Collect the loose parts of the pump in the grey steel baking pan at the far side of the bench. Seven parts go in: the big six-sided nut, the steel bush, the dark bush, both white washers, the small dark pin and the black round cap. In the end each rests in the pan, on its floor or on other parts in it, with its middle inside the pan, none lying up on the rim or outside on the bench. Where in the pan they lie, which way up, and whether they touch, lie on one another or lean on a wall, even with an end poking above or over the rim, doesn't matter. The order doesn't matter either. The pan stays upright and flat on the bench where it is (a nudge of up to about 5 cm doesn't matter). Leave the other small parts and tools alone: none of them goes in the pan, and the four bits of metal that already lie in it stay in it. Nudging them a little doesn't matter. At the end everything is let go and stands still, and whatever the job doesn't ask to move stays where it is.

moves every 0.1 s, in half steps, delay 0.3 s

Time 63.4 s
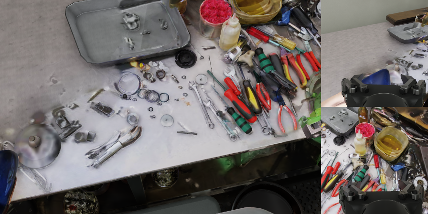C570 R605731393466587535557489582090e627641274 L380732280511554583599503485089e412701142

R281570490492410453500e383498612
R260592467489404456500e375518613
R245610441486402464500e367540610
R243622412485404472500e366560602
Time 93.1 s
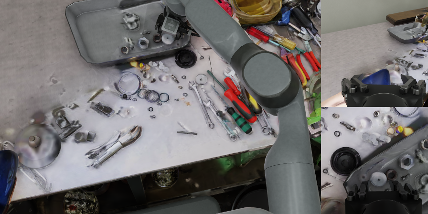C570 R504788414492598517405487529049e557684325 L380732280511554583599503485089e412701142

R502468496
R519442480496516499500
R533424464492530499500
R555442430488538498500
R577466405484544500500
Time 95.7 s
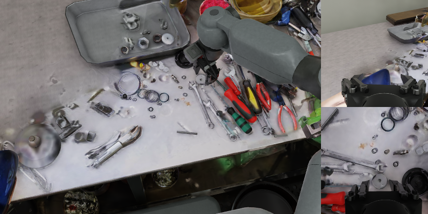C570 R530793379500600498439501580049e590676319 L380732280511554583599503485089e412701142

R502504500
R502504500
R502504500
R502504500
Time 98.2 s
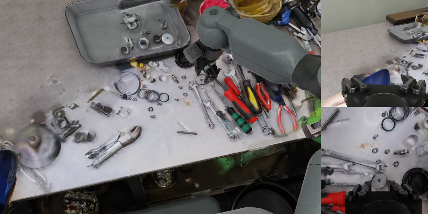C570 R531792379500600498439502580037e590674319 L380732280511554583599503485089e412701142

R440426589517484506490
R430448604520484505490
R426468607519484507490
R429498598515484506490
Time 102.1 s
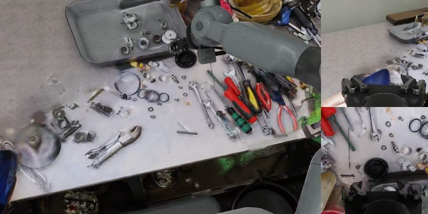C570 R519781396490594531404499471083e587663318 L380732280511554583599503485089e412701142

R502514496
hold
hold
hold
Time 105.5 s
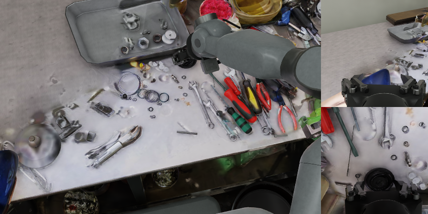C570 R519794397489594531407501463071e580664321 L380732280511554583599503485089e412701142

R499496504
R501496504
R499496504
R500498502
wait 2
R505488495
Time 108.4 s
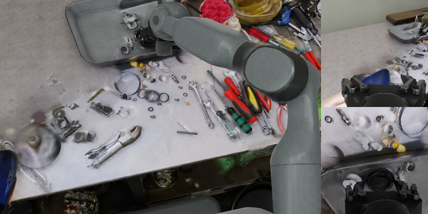C570 R489786412484592536402489485071e558670324 L380732280511554583599503485089e412701142

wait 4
R500500500500500500514
R500498500500500500513
R498498500500500500511
hold
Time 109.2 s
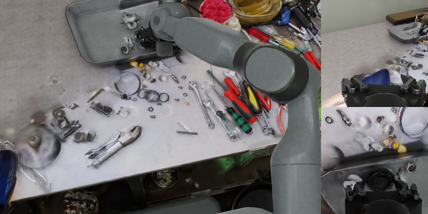C570 R490787411484592536402489486071e559670325 L380732280511554583599503485089e412701142

hold
hold
R501486496
R503474494
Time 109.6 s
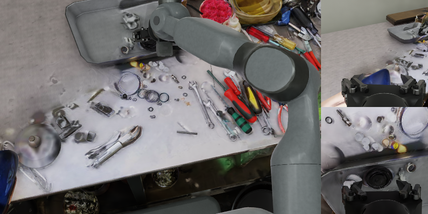C570 R490787411484592536402489486082e559670324 L380732280511554583599503485089e412701142

R512454471500484498500
R523442447502470496500
R539448414502456496500
R551460390502446496500
R560476377503444494500
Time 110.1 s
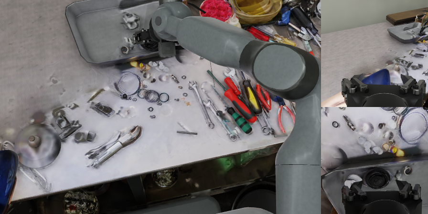C570 R491782406483592535403490478082e564664323 L380732280511554583599503485089e412701142

R559484374501444494500
R557494374501444494500
R556498376502444496500
R557508372501444496500e554458455
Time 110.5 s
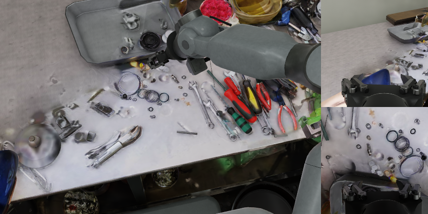C570 R500775384474592528419495441082e582652316 L380732280511554583599503485089e412701142

R554512376501446496500e538454456
R556518382501446492500
R551522386501448494500
R540526408501458496500
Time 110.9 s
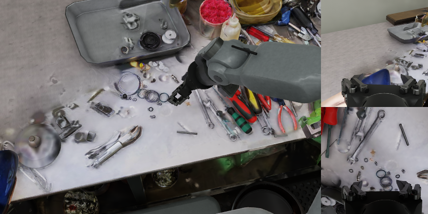C570 R511776358467593517451499413082e596645308 L380732280511554583599503485089e412701142

R532530425501468496500
R520526456500482498500
R512522473498494500500
R505512491
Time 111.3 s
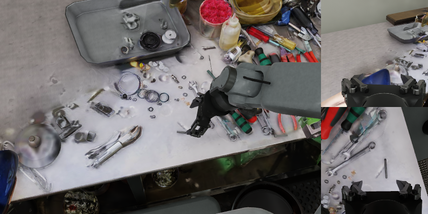C570 R520781338467594507484502401082e601641303 L380732280511554583599503485089e412701142

R503508494
hold
hold
hold
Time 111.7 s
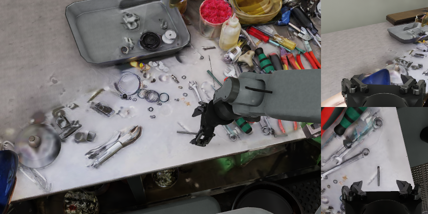C570 R522785333467594505490502401082e602642303 L380732280511554583599503485089e412701142

hold
R500502500500500498460
R500502500500500498460
R496504499500500500460
R496506501500500500469
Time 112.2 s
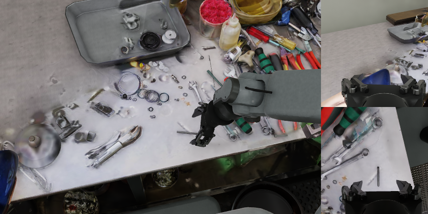C570 R522785333467594505489502401078e601642303 L380732280511554583599503485089e412701142

R494510501500500500481
R494512503500500500490
R492516501
R492518503
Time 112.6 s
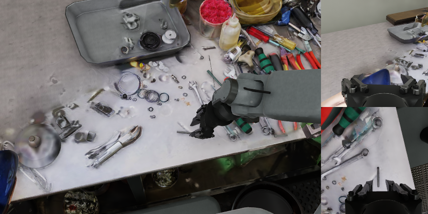C570 R522786333467594505490502401029e601643304 L380732280511554583599503485089e412701142

R490522501
R492526501
R492522499
R494516499
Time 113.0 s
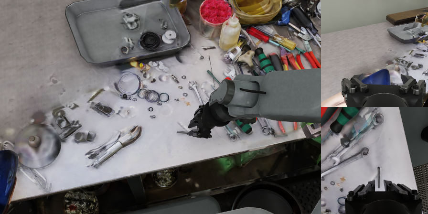C570 R520789334467594505489502401023e599645306 L380732280511554583599503485089e412701142

R496506501
hold
hold
hold
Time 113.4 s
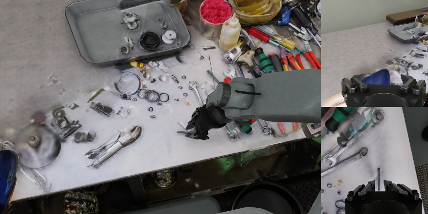C570 R519793334467594505490502401023e597647309 L380732280511554583599503485089e412701142

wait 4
R500502500500500500478
R500502500500500500478
R500502500500500500487
hold
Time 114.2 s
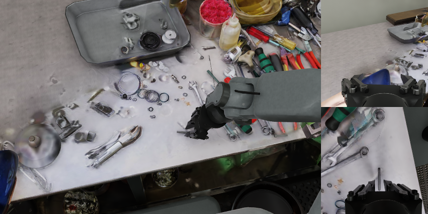C570 R519793334467594505490502401019e597647309 L380732280511554583599503485089e412701142

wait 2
R500488502
R499474506
R492450533502510502496
R484436560503520504496
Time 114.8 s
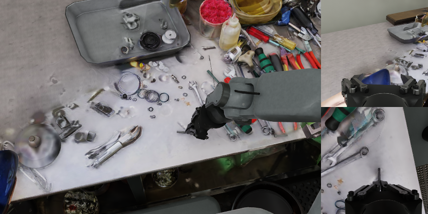C570 R519793334467594505490502401005e597647309 L380732280511554583599503485089e412701142

R473432597505530507496
R469438619507536509496
R465450633509538509496
R465460631507538509496
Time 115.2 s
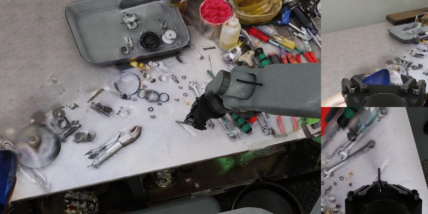C570 R517784342467594509479502402005e597644307 L380732280511554583599503485089e412701142

R465472629505536507496
R465480631505536507496e444512531
R465488633507536507496e435518536
R465494633507536507496
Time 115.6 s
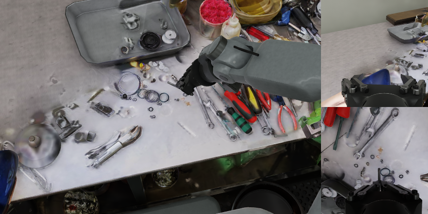C570 R509774368465591523452504412005e594645309 L380732280511554583599503485089e412701142

R463504630505536507496
R463512628505536507496
R465524616505534507496
R466534607505532507496
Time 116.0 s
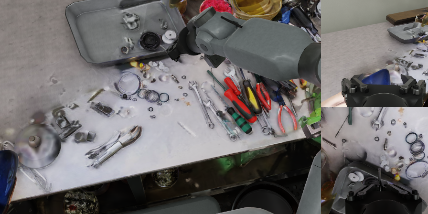C570 R503772395468588536430504429005e582650316 L380732280511554583599503485089e412701142

R473546583503526504496
R475552565501522504496
R483554540501518504496
R489552523502514502496
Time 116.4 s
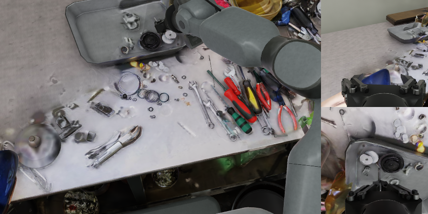C570 R497776419474585546414502448005e568662322 L380732280511554583599503485089e412701142

R493540505500506500496
R496524501
R498508502
hold
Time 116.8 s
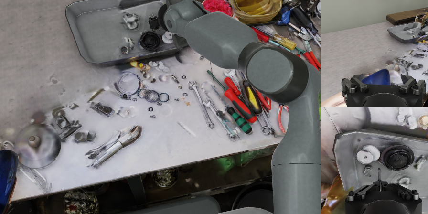C570 R494786427478584550409501459005e560673325 L380732280511554583599503485089e412701142

hold
hold
hold
hold
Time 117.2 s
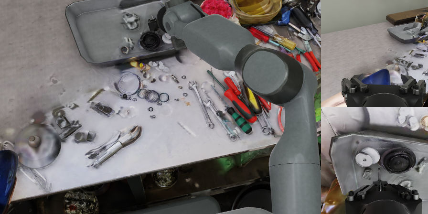C570 R494788428478584550409501459005e559675325 L380732280511554583599503485089e412701142

R500498500500500500540
R500498500500500500540
R500484498500500500540
R502468496500500500529
R510432483500502500517
R516406470502502502508
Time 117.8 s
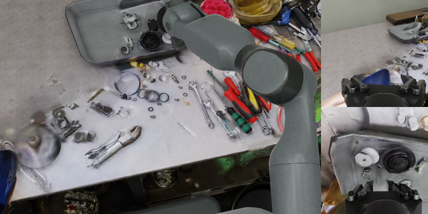C570 R493787427478584550409501459037e559674325 L380732280511554583599503485089e412701142

R519388446
R529384429
R527402429
R524420441
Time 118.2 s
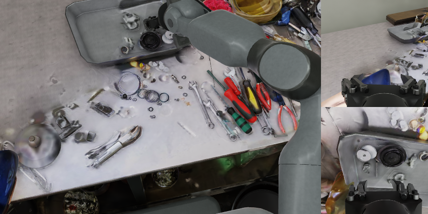C570 R495775422478584550409501459059e566664323 L380732280511554583599503485089e412701142

R518450456
R512468473
R507484489
R504494497
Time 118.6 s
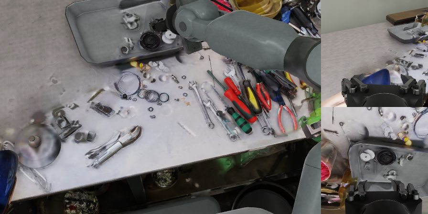C570 R499758409478583551409500459059e579650317 L380732280511554583599503485089e412701142

R504498499
R504500501
R504498501
R504498501
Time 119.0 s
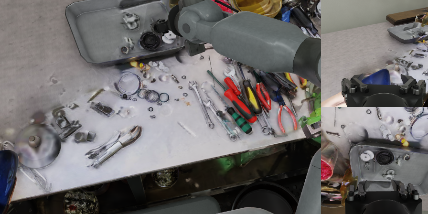C570 R500755406477583551409500459059e582647315 L380732280511554583599503485089e412701142

R504498501
hold
hold
hold
hold
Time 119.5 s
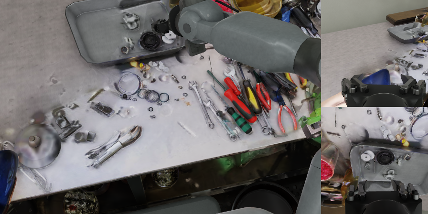C570 R500755406478583551409500459059e582647315 L380732280511554583599503485089e412701142

hold
hold
hold
hold
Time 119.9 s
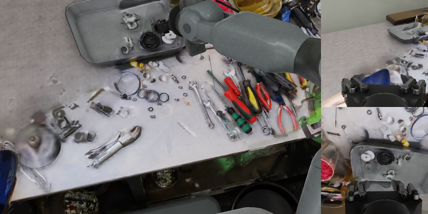C570 R501755406478583551409500459059e582647315 L380732280511554583599503485089e412701142

hold
hold
hold
hold
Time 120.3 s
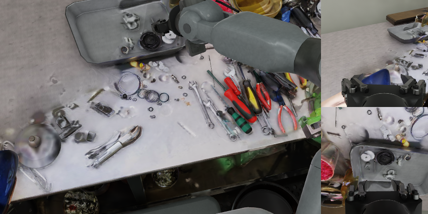C570 R501755406478583551409500460059e582647315 L380732280511554583599503485089e412701142

hold
hold
